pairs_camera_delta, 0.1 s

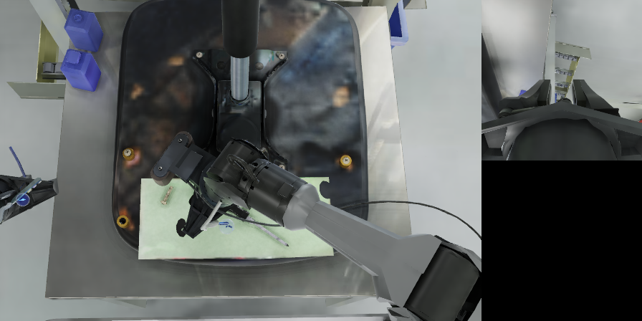R -43 54 869, -17 18 97, -55 79 -25, 25. L -336 37 816, -10 -19 98, -98 18 -7, 22. Camera 919, 0 -30 -95

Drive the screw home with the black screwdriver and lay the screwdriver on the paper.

R: position x=+1 y=-3 z=-11 rotation rx=+0.0 ry=-0.1 rz=+0.0 grip=-25 | L: position x=+0 y=+0 z=+0 rotation rx=+0.0 ry=-0.1 rz=+0.1 grip=+1
